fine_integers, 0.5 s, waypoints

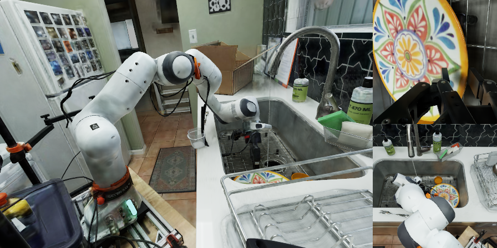R 538 -250 64, -48 -42 -77, 57 52 -64, 33. Camera -93 -593 659, 55 71 -43, 74 -66 -14
53824,-24958,6429,-11019,-24757,8909,3273

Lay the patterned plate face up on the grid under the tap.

53455,-25574,5226,-10998,-24777,9005,3204
